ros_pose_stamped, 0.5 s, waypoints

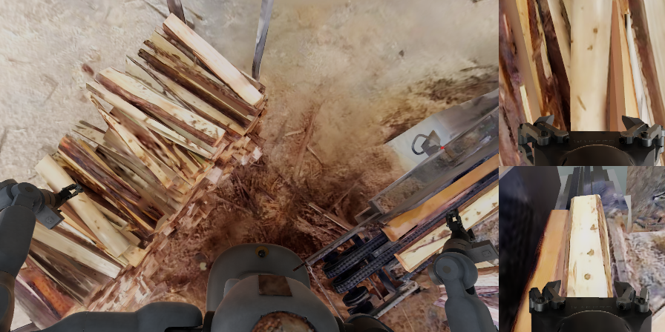R 302 -654 924, 52 -57 -64, -81 -57 -14, 78. L 316 694 874, 12 12 -99, -74 68 -1, 99. Camera 220 59 1937, 23 1 -97, 4 -100 0
right_pose: {position: {x: 0.3019, y: -0.6541, z: 0.9238}, orientation: {x: 0.790, y: -0.442, z: 0.403, w: 0.136}}
right_gripper: {position: 0.0781}
left_pose: {position: {x: 0.3164, y: 0.6937, z: 0.8739}, orientation: {x: -0.401, y: 0.912, z: 0.029, w: 0.080}}
left_gripper: {position: 0.0993}

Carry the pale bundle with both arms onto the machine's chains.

right_pose: {position: {x: 0.3032, y: -0.6530, z: 0.9093}, orientation: {x: 0.791, y: -0.438, z: 0.404, w: 0.136}}
right_gripper: {position: 0.0374}
left_pose: {position: {x: 0.3160, y: 0.6940, z: 0.8689}, orientation: {x: -0.400, y: 0.913, z: 0.030, w: 0.080}}
left_gripper: {position: 0.0996}
